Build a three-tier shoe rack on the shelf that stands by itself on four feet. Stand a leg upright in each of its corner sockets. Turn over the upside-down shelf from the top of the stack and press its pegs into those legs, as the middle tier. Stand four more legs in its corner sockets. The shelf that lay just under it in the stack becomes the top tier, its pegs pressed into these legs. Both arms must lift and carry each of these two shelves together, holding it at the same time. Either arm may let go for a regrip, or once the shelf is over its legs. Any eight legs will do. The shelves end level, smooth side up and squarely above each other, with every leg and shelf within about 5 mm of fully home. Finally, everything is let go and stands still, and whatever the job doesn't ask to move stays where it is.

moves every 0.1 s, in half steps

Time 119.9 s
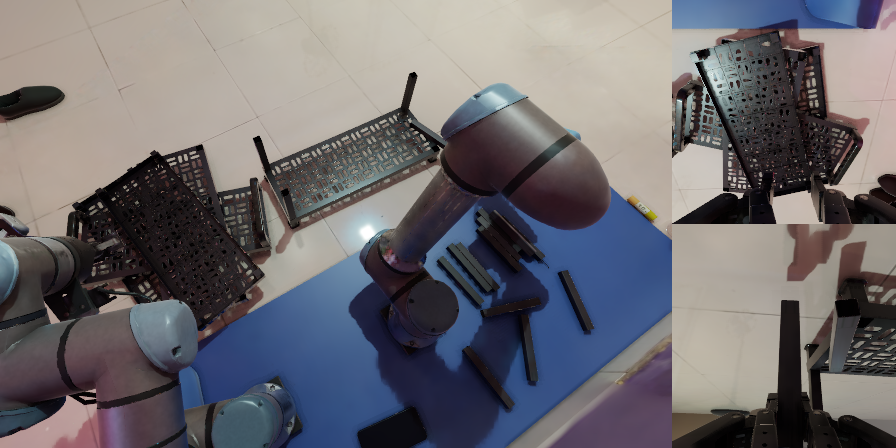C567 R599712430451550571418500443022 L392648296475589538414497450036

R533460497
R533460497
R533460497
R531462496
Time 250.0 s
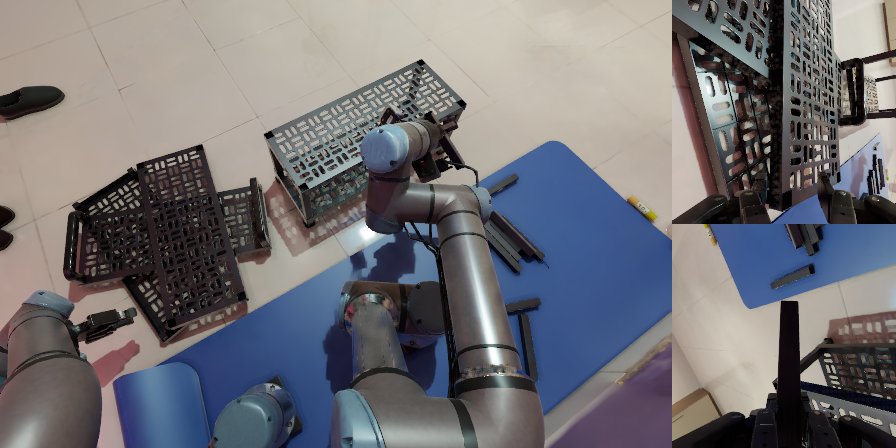C567 R558667381552560561425566499022 L371722280567559544556420522048

R212466636535448557490
R243470617529454551490
R300478582521464539490
R230474574520454550490
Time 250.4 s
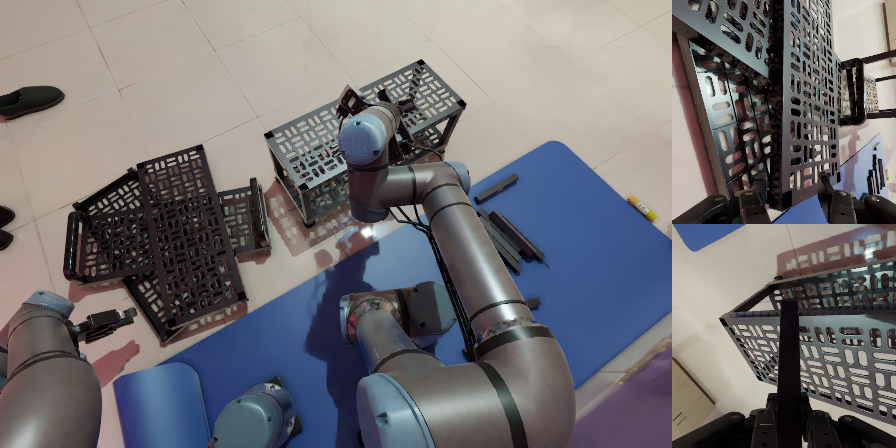C567 R529663395527559576414551491022 L371722280567559544556420522048

R289480550515466540490
R179474542517448560490
R242480525511458550490
R154478498507446564490
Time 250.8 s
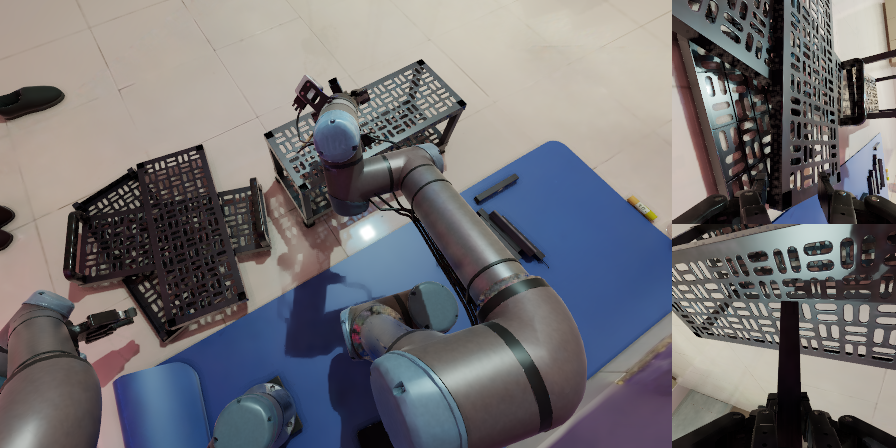C567 R497661401500557582408533478022 L371722280567559544556420522048

R233484489503458549490
R181484456500448557490
R260488458498462541490
R246490438494458543490
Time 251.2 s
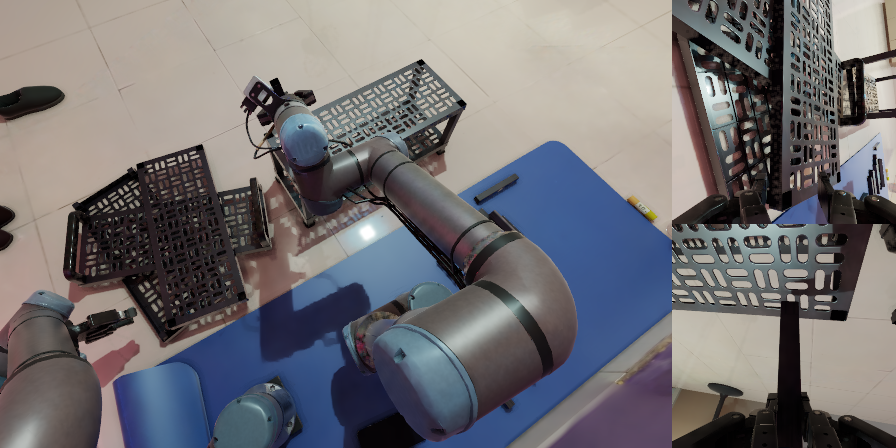C567 R463659398472553580409513460022 L371722280567559544556420522048

R287492437494464536490
R343496449495474527490
R399498465497484517490
R445498482498492511490
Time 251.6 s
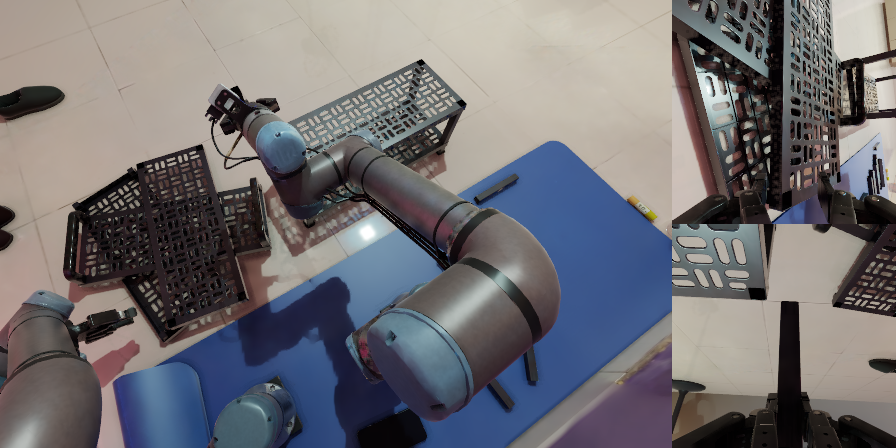C567 R442658391457550575414502449022 L371722280567559544556420522048

R474498493500496504490
R488498497
R494498501
hold
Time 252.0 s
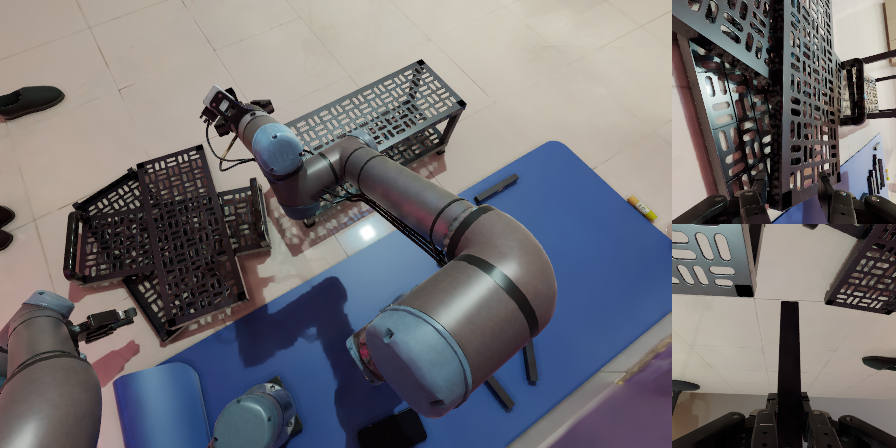C567 R439658390455550574415500448022 L371722280567559544556420522048

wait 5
R503506507499500494490
R502514523495502482490
R502524542490502463490
R505534555485502446490
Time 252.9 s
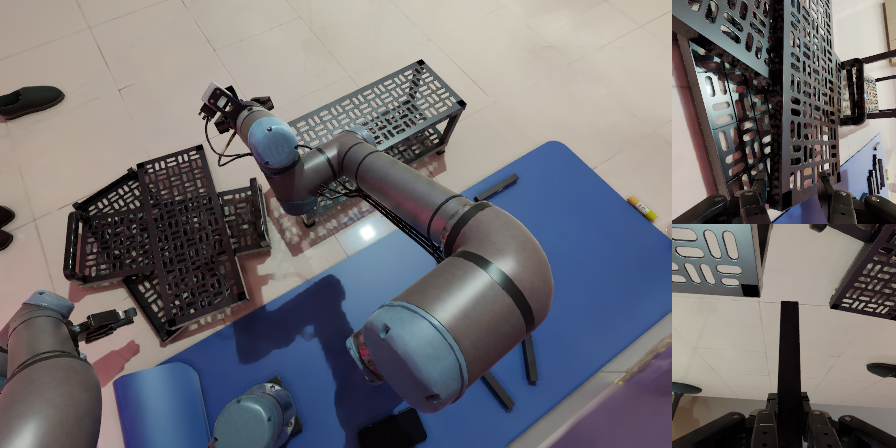C567 R440660393459554573415505448022 L371722280567559544556420522048

R507536561482500434490
R512534557481498432490
R511526542485498441490
R509516527490498459490
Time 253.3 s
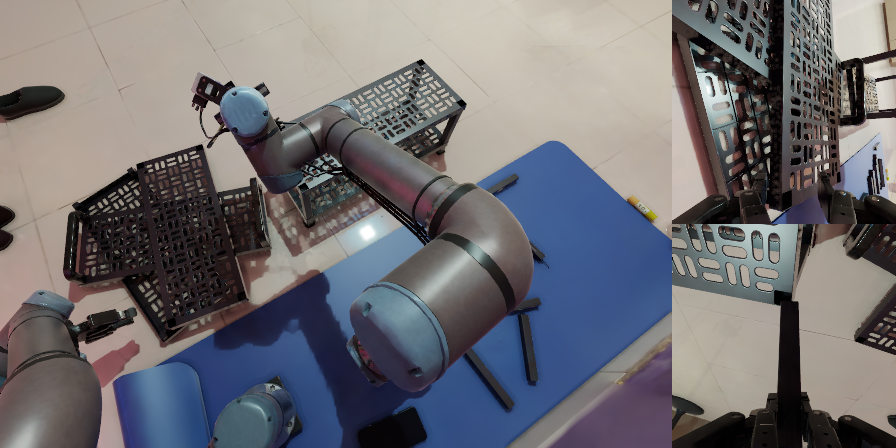C567 R441664400475568569418523447022 L371722280567559544556420522048

R505510515494498475490
R503506507497498486490
R501502503499498494490
hold
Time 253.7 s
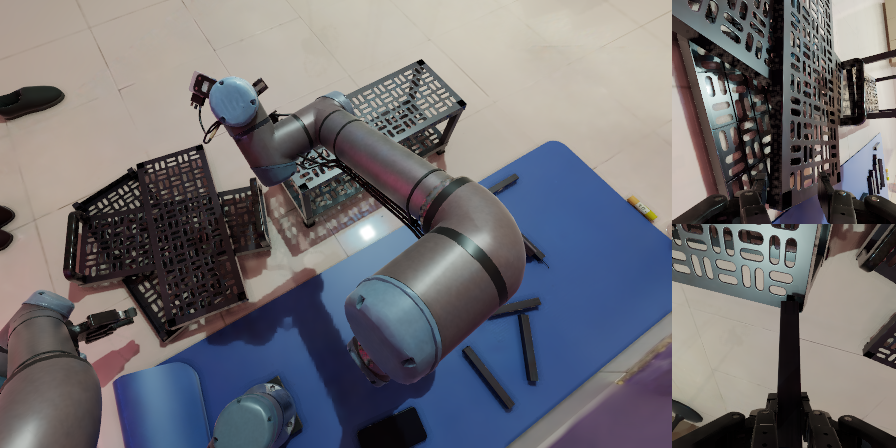C567 R442664402480571567421529446022 L371722280567559544556420522048

hold
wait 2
R498506499
R499510497
R501514498
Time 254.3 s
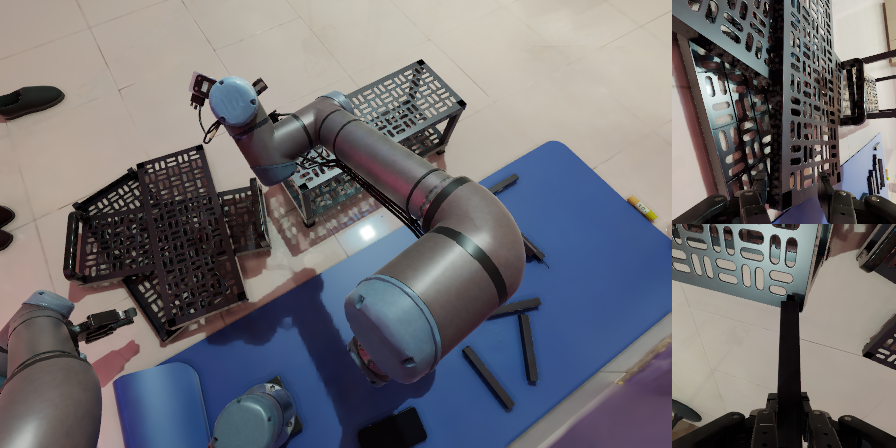C567 R441664402480571567421529446022 L371722280567559544556420522048

R501516498
R501514498
R501512498
R500508500
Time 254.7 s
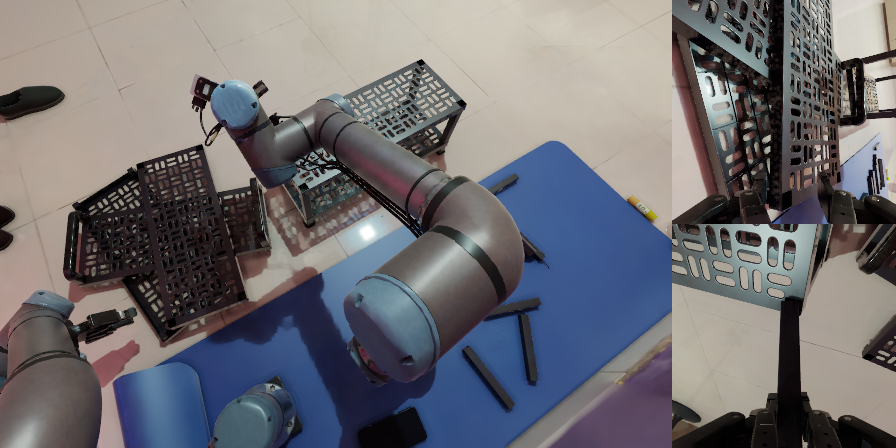C567 R441666401480571567421529446022 L371722280567559544556420522048

R498506499
R496504500
R494504501
R494502501
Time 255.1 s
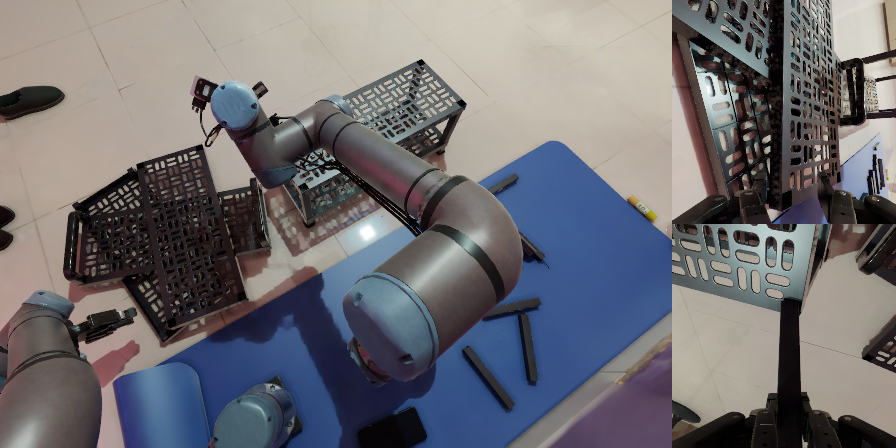C567 R441667401480571567421529446022 L371722280567559544556420522048

R496498500501500506490
R503494499503500511490
R507492497504500517490
R515492498505500522490
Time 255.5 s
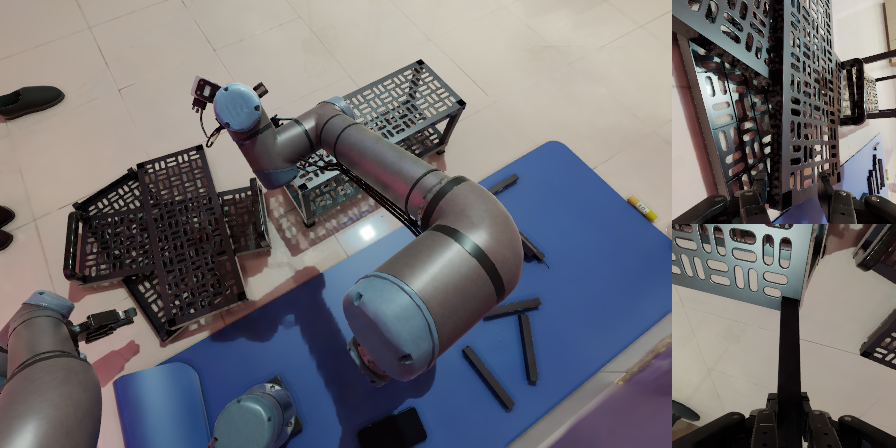C567 R441667401477570568420527446022 L371722280567559544556420522048

R519492496506502525490
R518492497505502522490
R518494497505502522490
R517494496505500522490
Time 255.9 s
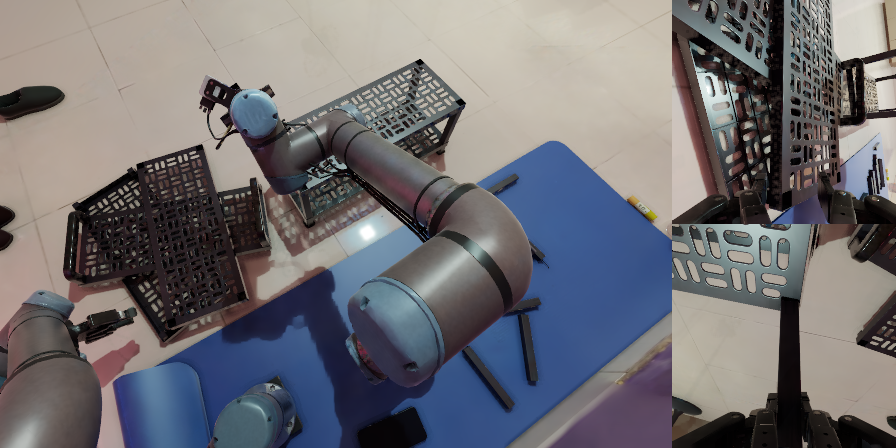C567 R443666401471566569418520447022 L371722280567559544556420522048

R517494496506500520490
R515494495505500518490
R514496497504500517490
R514496497503500514490
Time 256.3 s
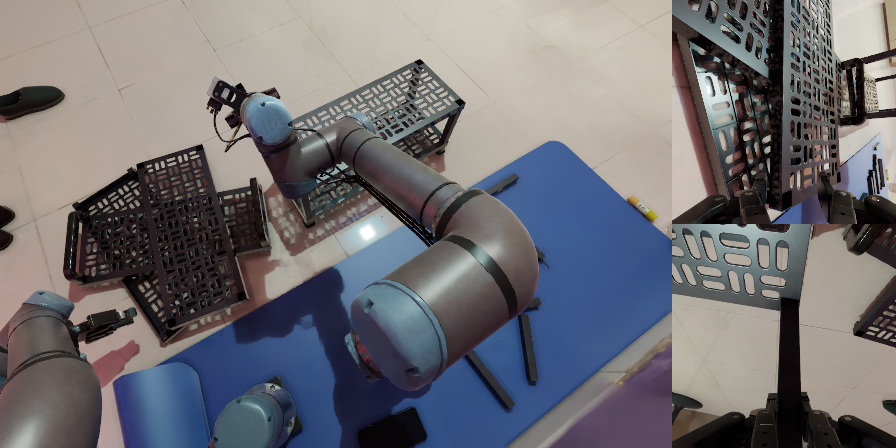C567 R444666401466562570417515447022 L371722280567559544556420522048

R514496497503500514490
R514496497503500514490
R511496497503502514490
R511498497503502511490
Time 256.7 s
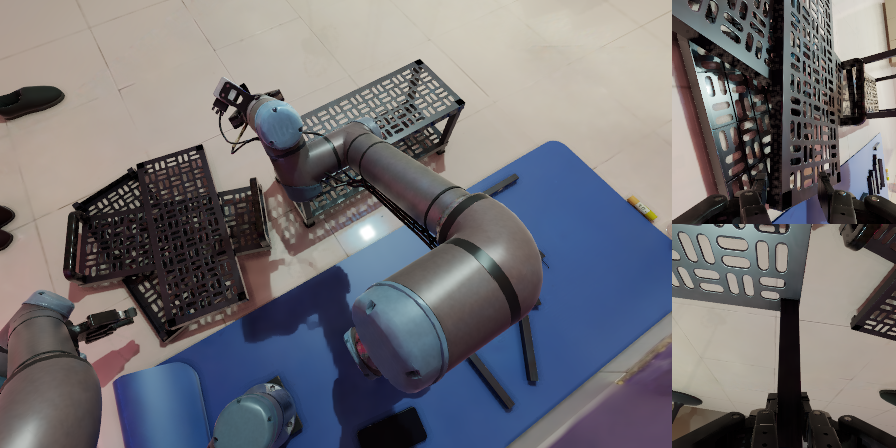C567 R446666400463560571416511447022 L371722280567559544556420522048

R510498499503502511490
R510500499503500511490
R508500498504500509490
R508500498504500509490
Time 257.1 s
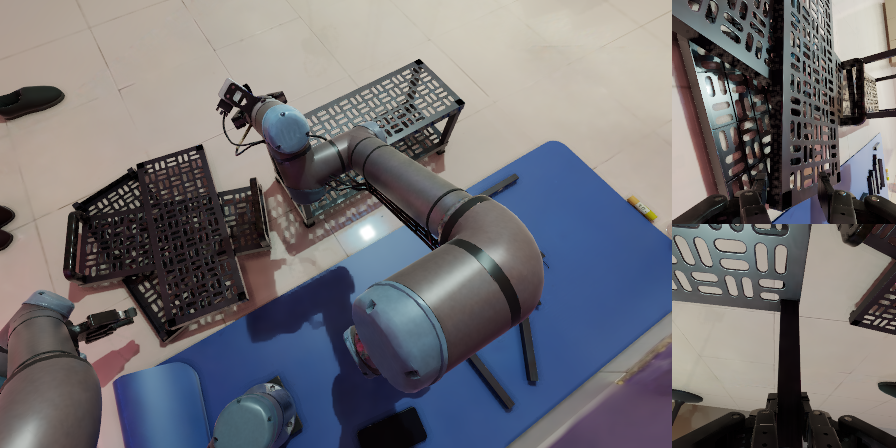C567 R447666400460557572415508447022 L371722280567559544556420522048

R508500498502500508490
R508500498502500508490
R508500498502500508490
R508500498502500508490
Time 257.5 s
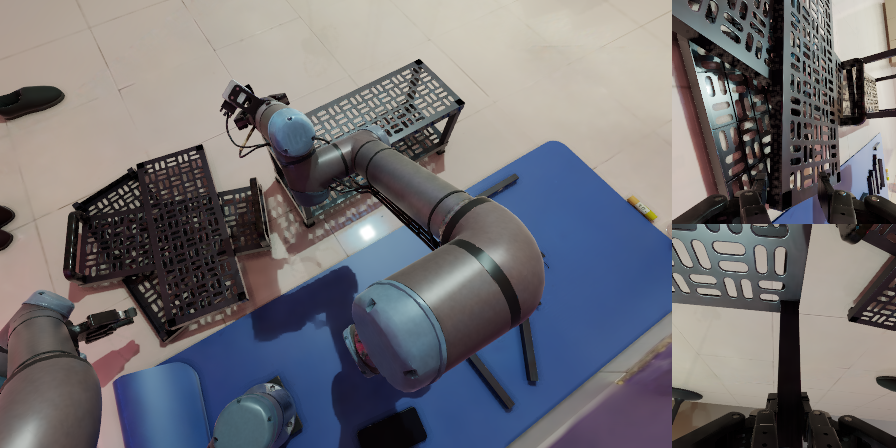C567 R448666400459555572415506447022 L371722280567559544556420522048

R508502498502500508490
R507502497502502508490
R506500499
R504500498
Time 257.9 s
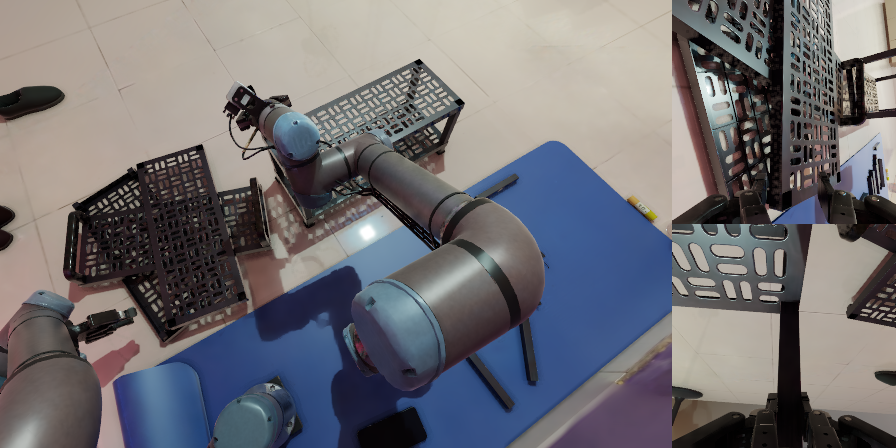C567 R448666400457554573415503447022 L371722280567559544556420522048

hold
hold
hold
hold
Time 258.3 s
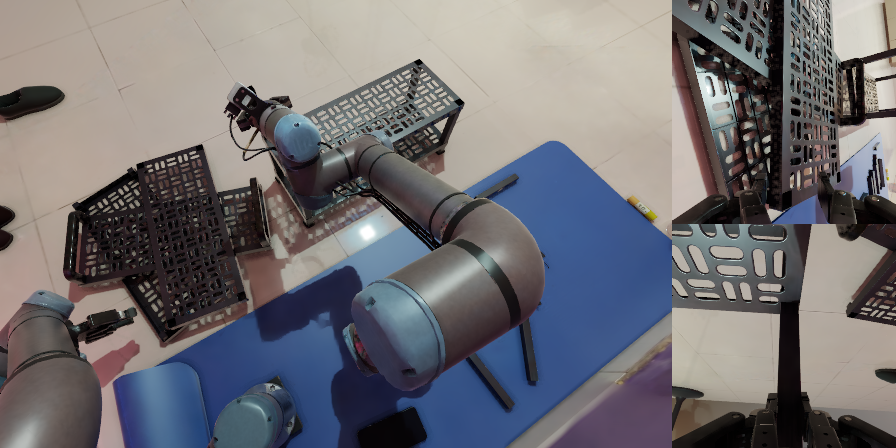C567 R449666399457553573415503448022 L371722280567559544556420522048

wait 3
R503502499
R506504499501498503490
R507504500
R508506498501498506490
R510506499
R509506501
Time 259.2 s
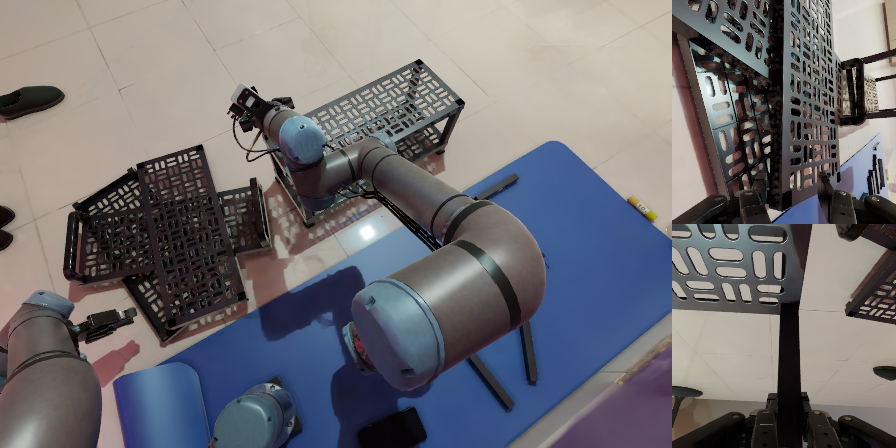C567 R450667399455552573415501447022 L371722280567559544556420522048

R507506500501500506490
R504506500
R504506500
R504508500
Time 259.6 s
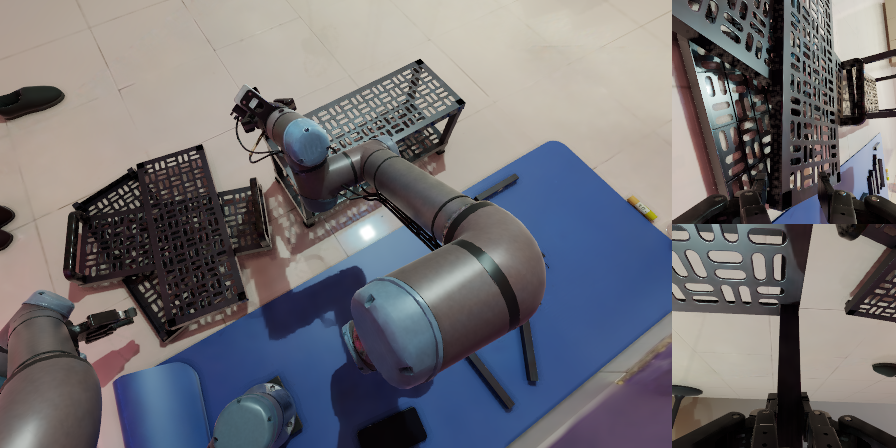C567 R450667399454550573415500447022 L371722280567559544556420522048

R503508502
R505510503
R503508502
R503510502
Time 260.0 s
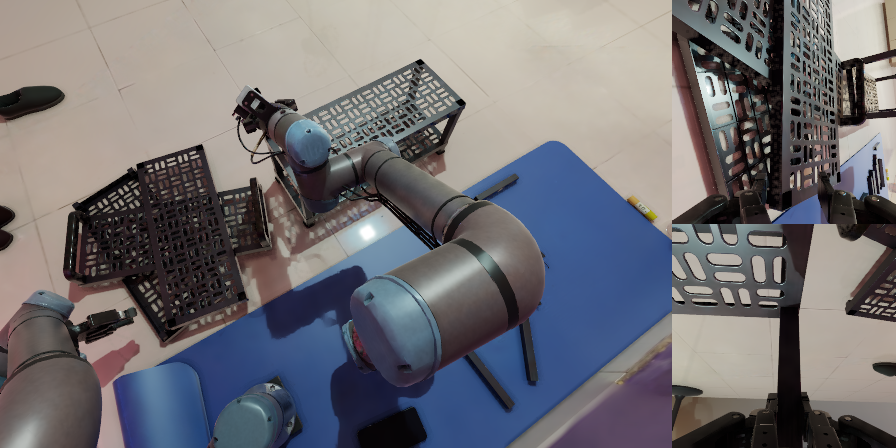C567 R451668399454550573415499447022 L371722280567559544556420522048

R503510502
R503510502
R502508504
R501508503
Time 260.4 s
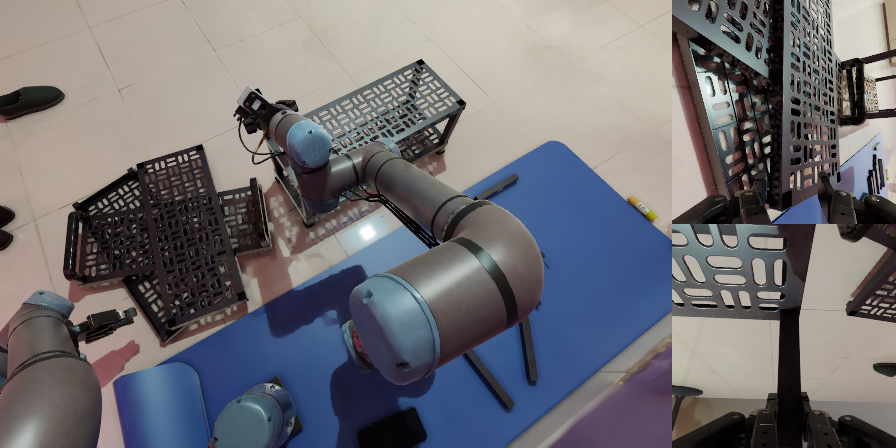C567 R451669400454550573415499447022 L371722280567559544556420522048

R501508503
R500508500
R500506500
R500506500
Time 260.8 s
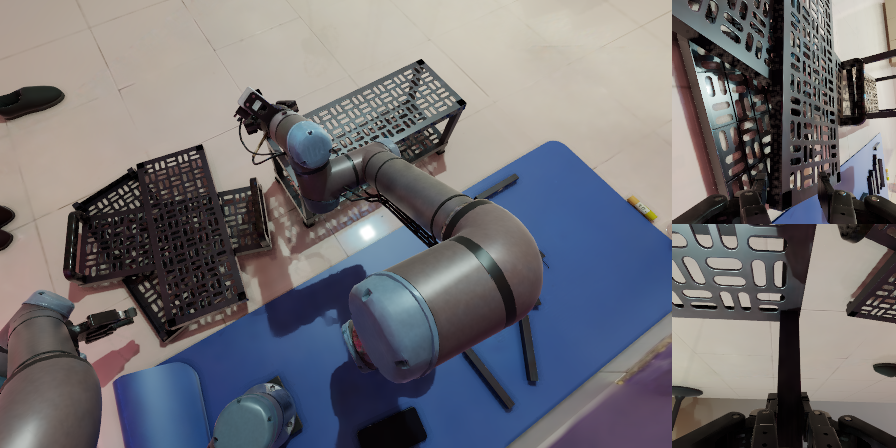C567 R451669400454550573415499447022 L371722280567559544556420522048

R500504500
R500504500
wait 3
R500500500500500500524
R500500500500500500524
R500500500500500500524
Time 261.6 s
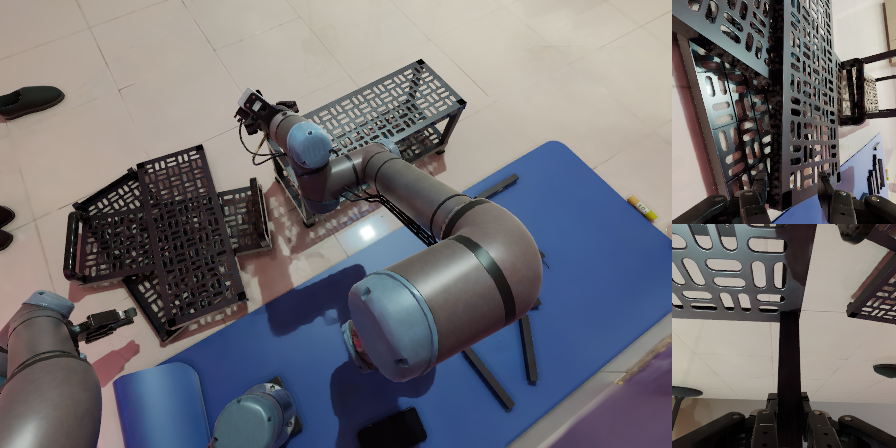C567 R451670400454550573415500447022 L371722280567559544556420522048

R500500500500500500524
R500500500500500500523
R500500500500500500508
hold
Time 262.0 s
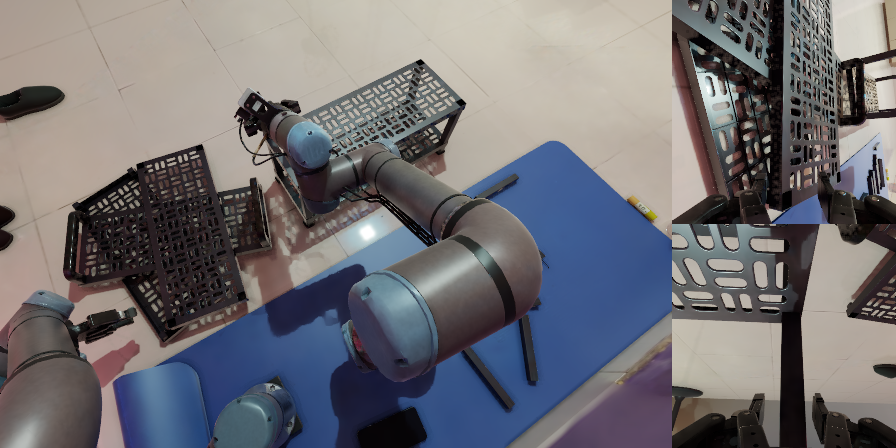C567 R451670400454550573415500447045 L371722280567559544556420522048

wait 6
R504490493
R508482486
R511478483
R514472478
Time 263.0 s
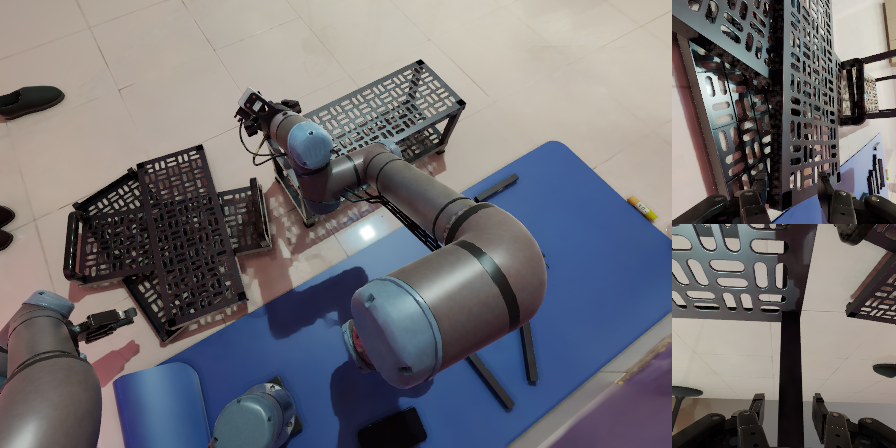C567 R452668398454550573415500447045 L371722280567559544556420522048

R515468476
R516466475
R517464473
R518464471
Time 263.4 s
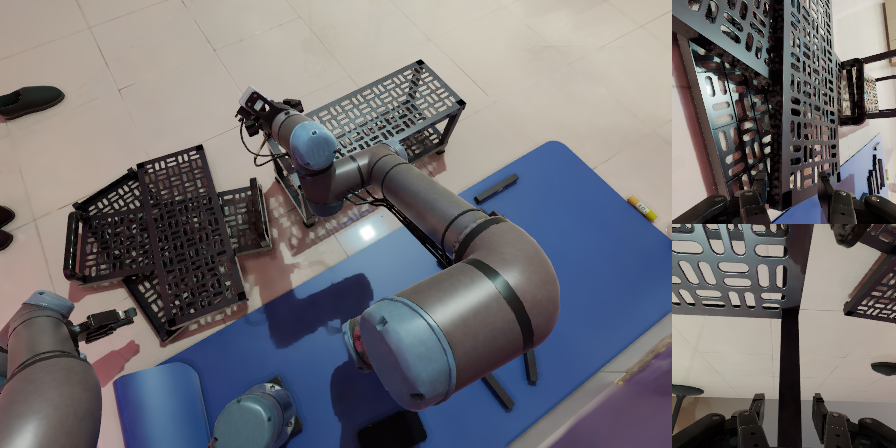C567 R453665396454550573415500447045 L371722280567559544556420522048

R518462471
R516468475
R512476481
R509486489
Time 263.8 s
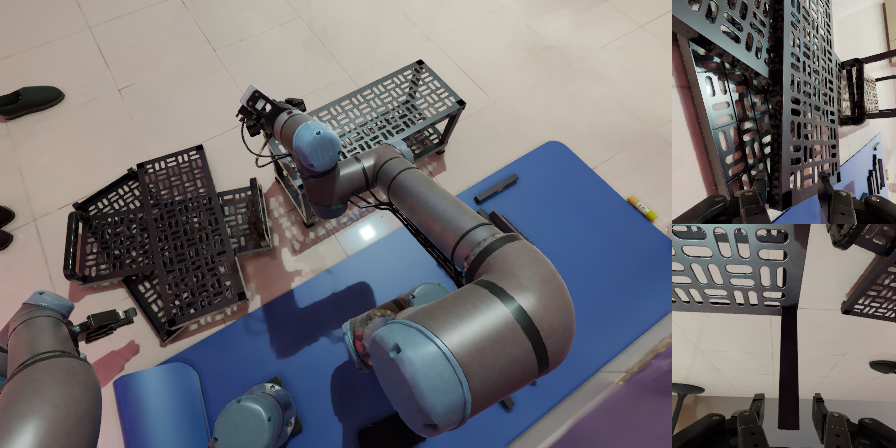C567 R456661393454550573415500447045 L371722280567559544556420522048

R506492494
R504496498
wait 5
R514506511498506499500
R558522539493518493500
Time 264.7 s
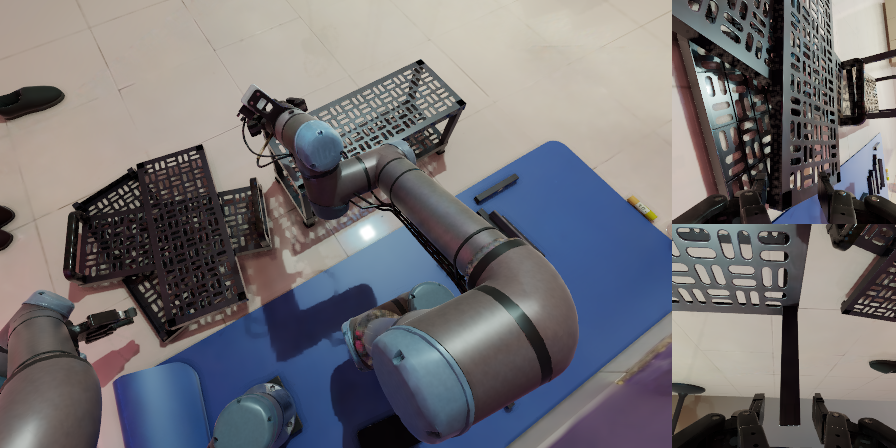C567 R457660392455551573415500448045 L371722280567559544556420522048

R625546576483538482500
R708572609472560473500
R684562594475554475500
R749578599466568467500
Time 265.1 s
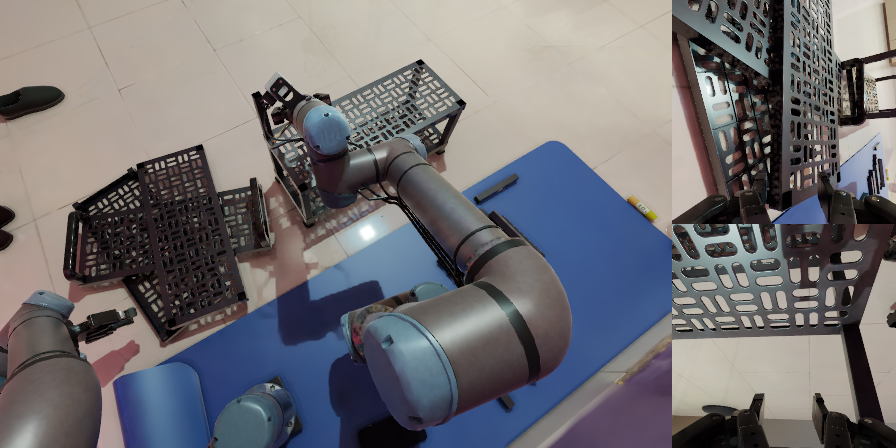C567 R475667403474560575406504465045 L371722280567559544556420522048

R693558569474552477500
R763570563465568469500
R705552541473552476500
R775562528462568467500
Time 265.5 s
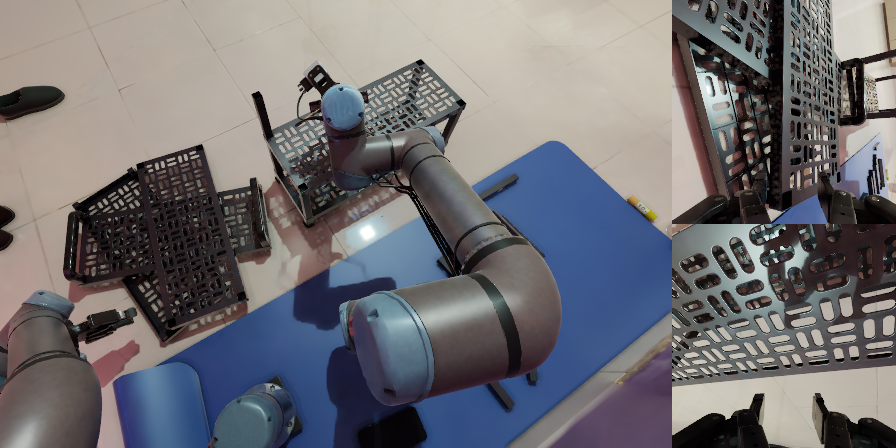C567 R500674410497570571402511486045 L371722280567559544556420522048

R713546513469554474500
R775552490460566466500
R712536486469552474500
R759538459461562468500
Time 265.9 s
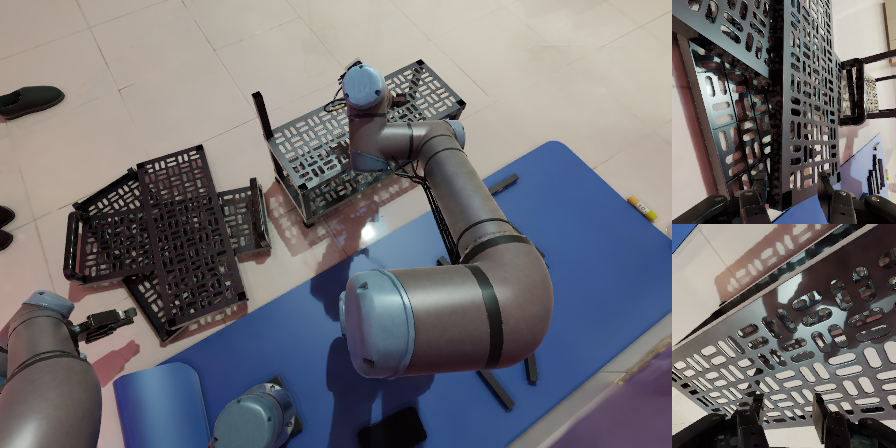C567 R532681411526579556404525510045 L371722280567559544556420522048

R781530433453568466500
R727522439463554472500
R726516422459554472500
R697508418463548477500
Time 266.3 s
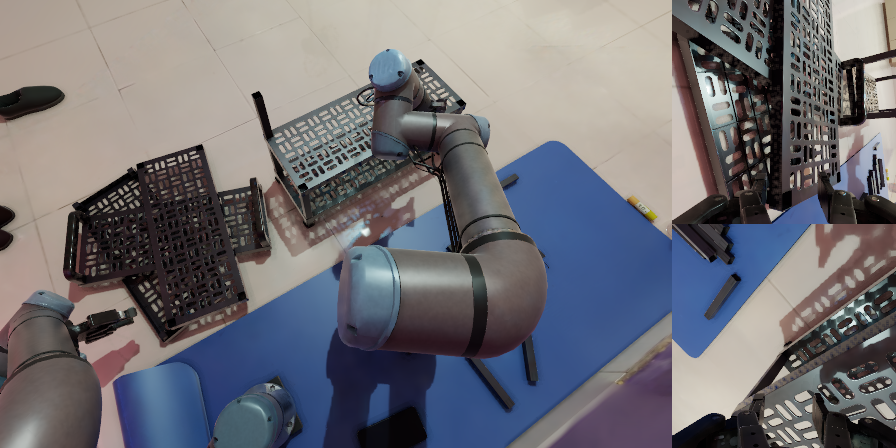C567 R562684404547582533412539528045 L371722280567559544556420522048

R659502427468538480500
R611500447478528486500
R566498466486516492500
R535498482493508496500
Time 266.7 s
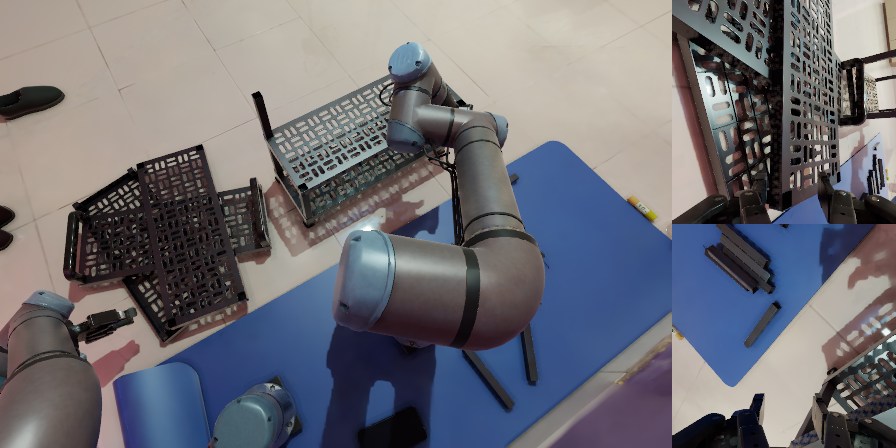C567 R577684397556581517419548534045 L371722280567559544556420522048

R517498492
R508498498
R504498500
hold
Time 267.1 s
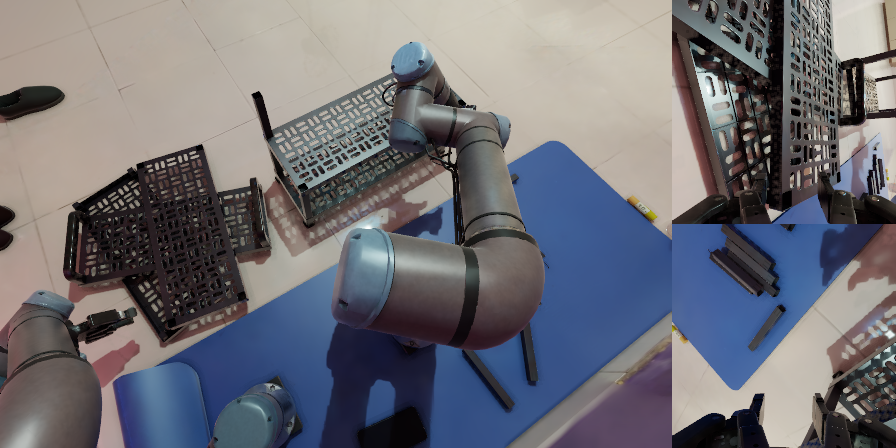C567 R579684396556581516420549534045 L371722280567559544556420522048

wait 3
R506508506498504503500
R529524518491510511500
R565552531481520523500
R609584545470534540500
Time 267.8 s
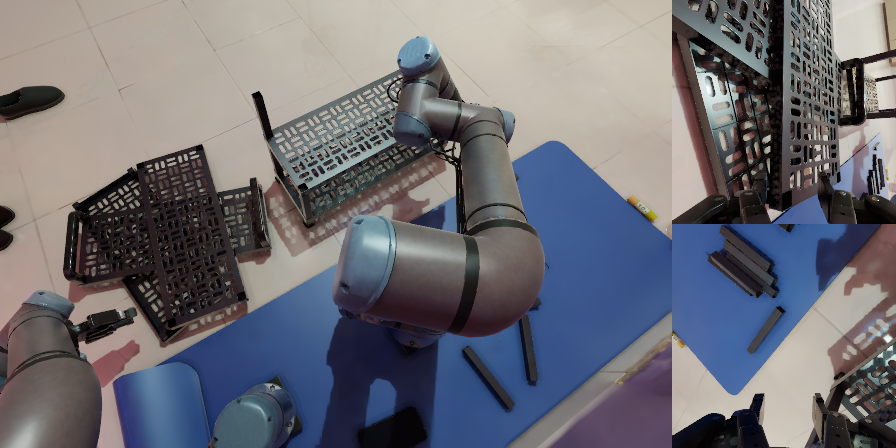C567 R582687398554584511419547535045 L371722280567559544556420522048

R655616547462548557500
R692644540457562572500
R658618526465552560500
R678630510466560569500
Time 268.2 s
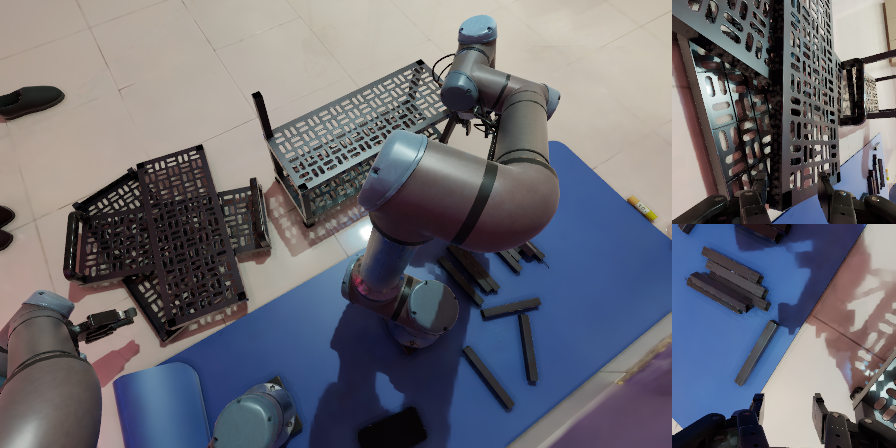C567 R602701403531594487418533546045 L371722280567559544556420522048

R690638491468568577500
R708648472472580586500
R666618472478566569500
R663612458483568569500
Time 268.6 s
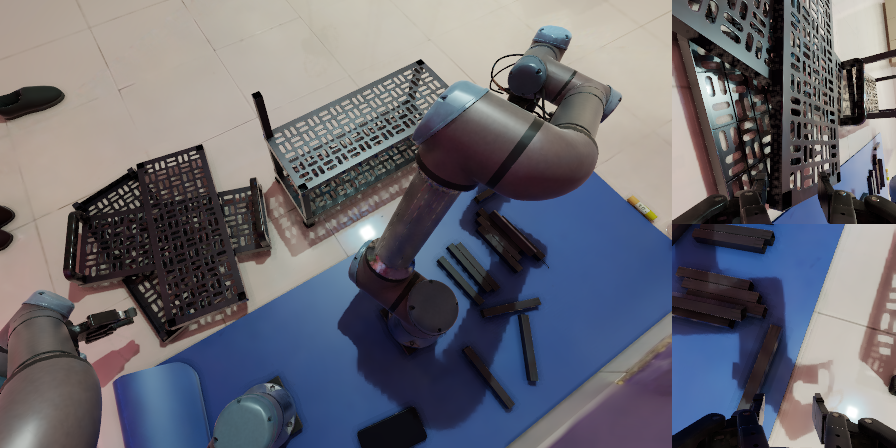C567 R624717402495596472426515566045 L371722280567559544556420522048

R650602452486566564500
R638592449489562559500
R610574456493552550500
R575550467496536533500
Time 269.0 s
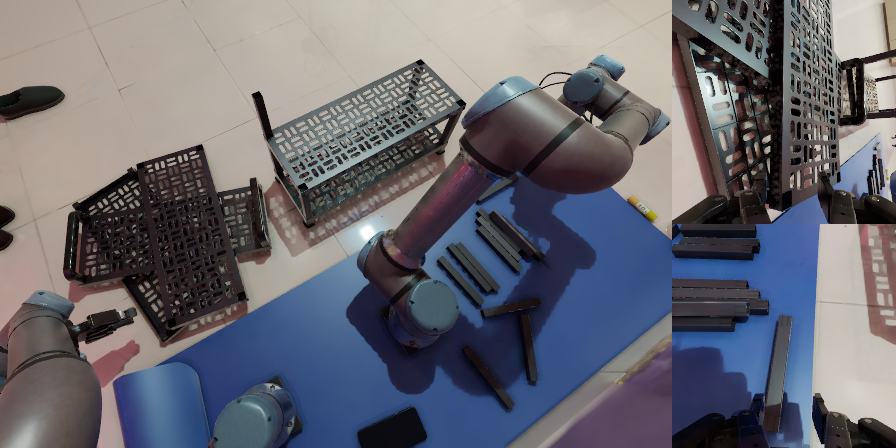C567 R641728396465589472443503582045 L371722280567559544556420522048

R543530480497522520500
R522516488498512511500
R510510495499506506500
R504506498
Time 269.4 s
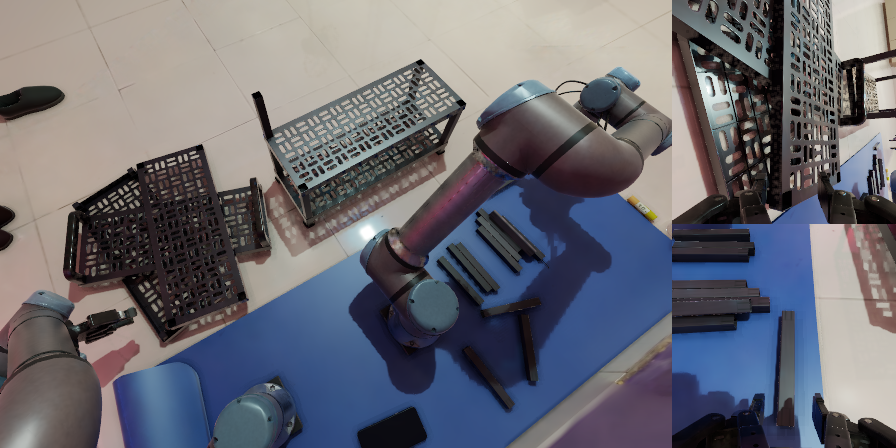C567 R645731395457587474448500586045 L371722280567559544556420522048

hold
hold
hold
hold
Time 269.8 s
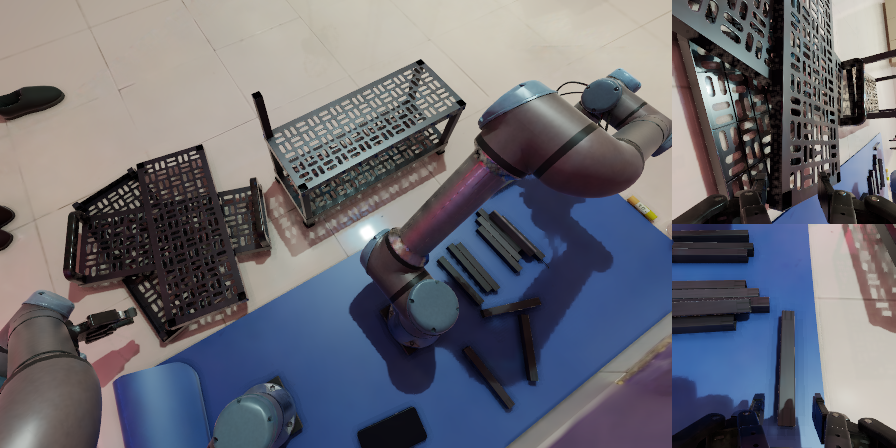C567 R645731395456586474449500586045 L371722280567559544556420522048

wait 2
R489520495
R468570483
R443614467
R436624462501500498500
R446598469
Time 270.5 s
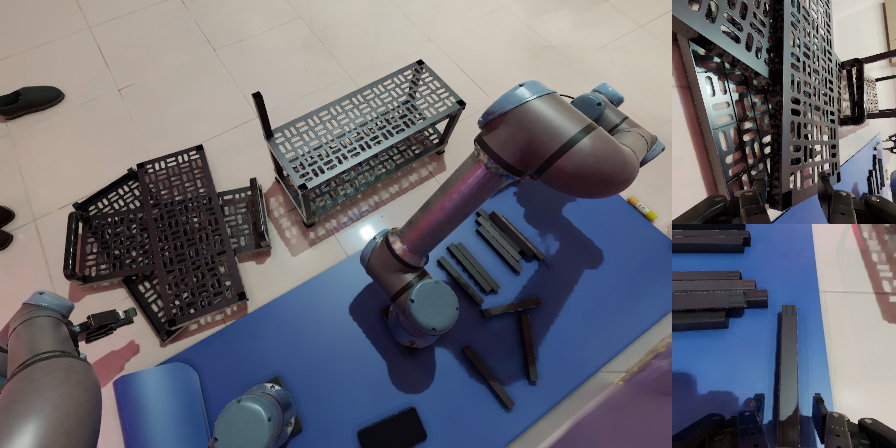C567 R640742391456586474449500586045 L371722280567559544556420522048

R462562478
R479532489
R489514495
R494506499
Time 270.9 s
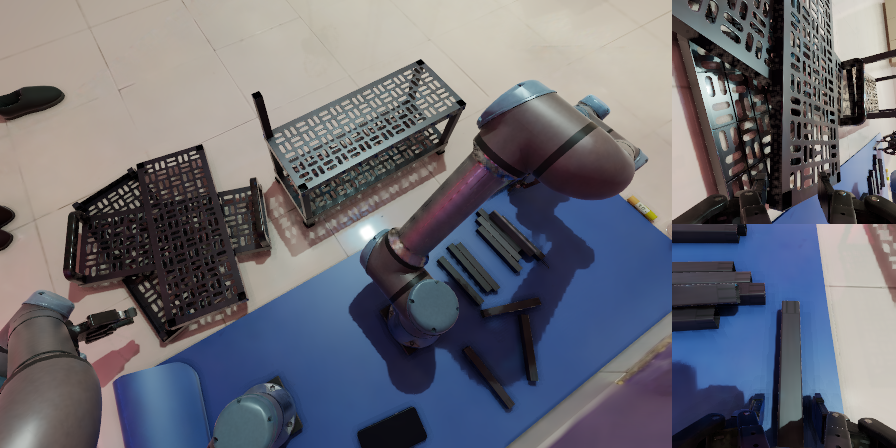C567 R637748389457586475449500586045 L371722280567559544556420522048

hold
hold
hold
hold
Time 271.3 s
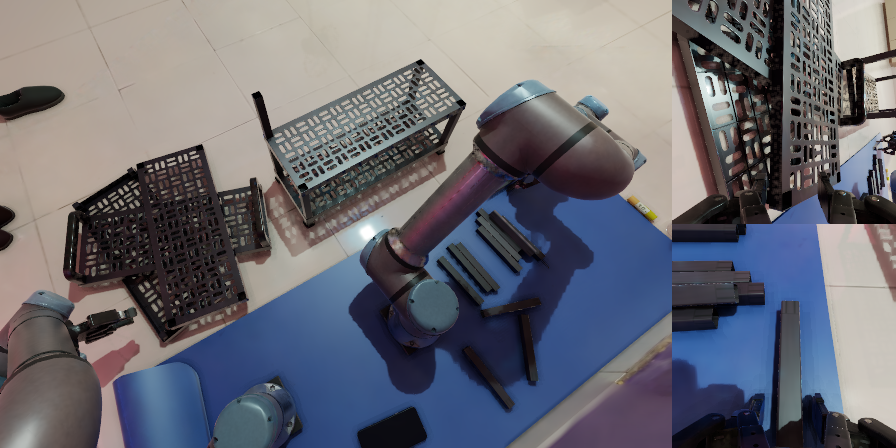C567 R636748389457587475449500586045 L371722280567559544556420522048

R502498501500500500460
R502498501500500500460
R502498501500500500460
hold
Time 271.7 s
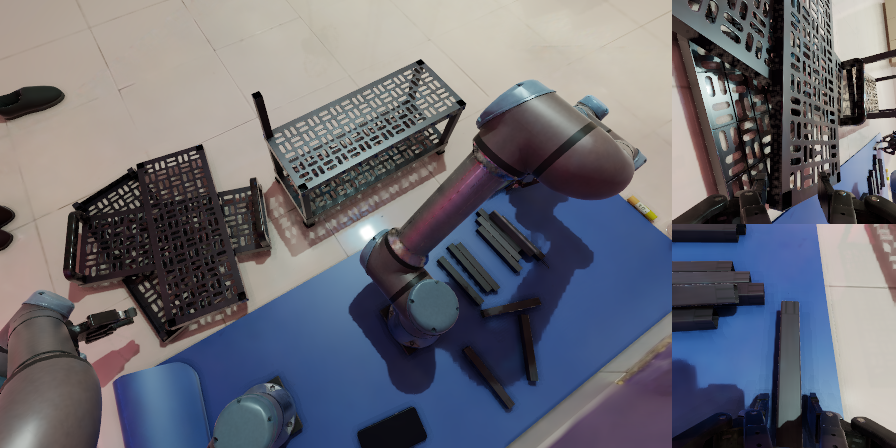C567 R636748389457587475449500586030 L371722280567559544556420522048

R500500500500500500463
R500500500500500500478
R500500500500500500478
R500500500500500500478
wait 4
R500488500
R500476500
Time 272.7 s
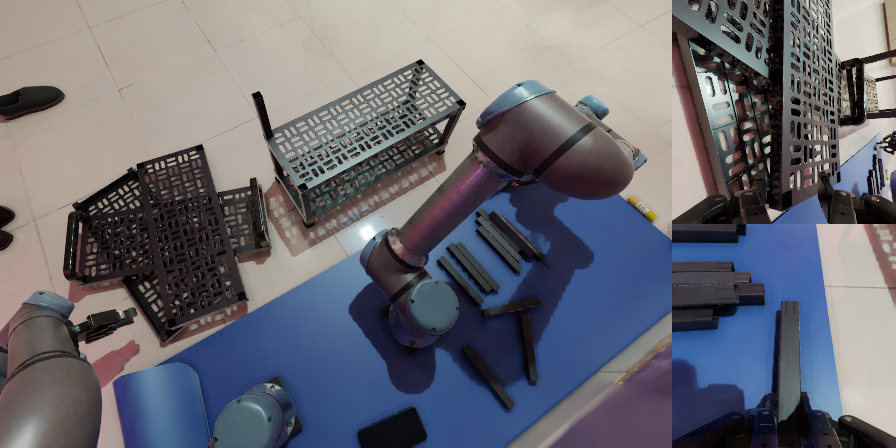C567 R636748389457587475449500586022 L371722280567559544556420522048

R500466500
R500456500
R500454500
R500450500
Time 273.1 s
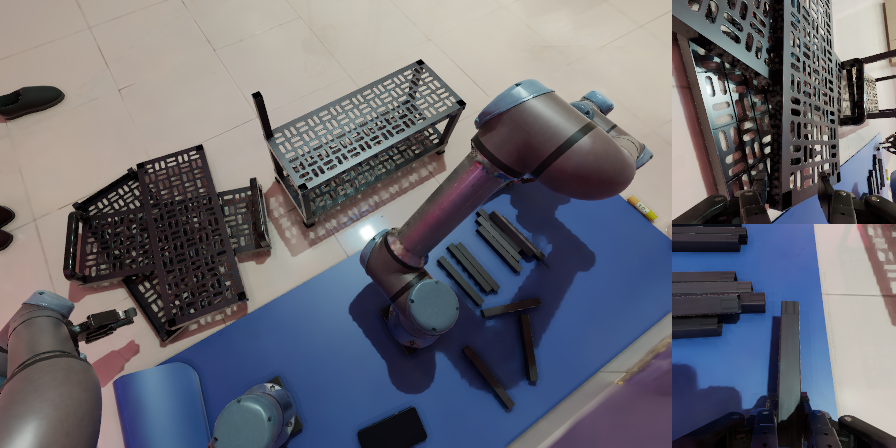C567 R636743389457587475449500586022 L371722280567559544556420522048

R500450500
R500456500
R500456500
R500454500
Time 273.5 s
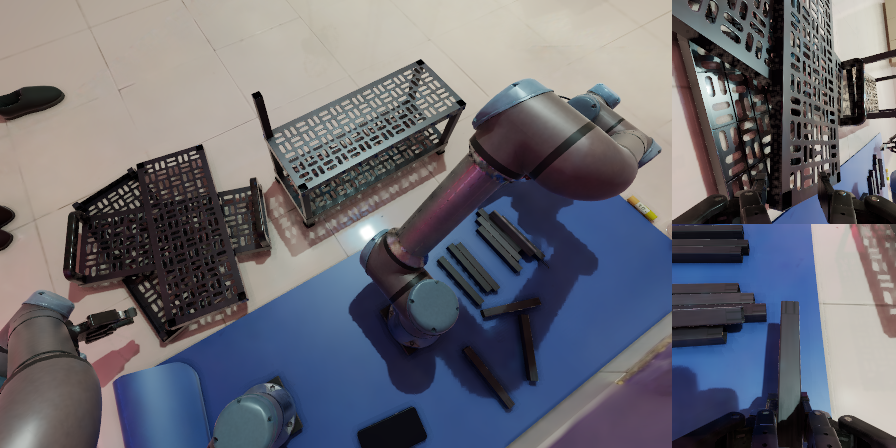C567 R636738389457587475449500586022 L371722280567559544556420522048

R500452500
R500450500
R500450500
R500450500
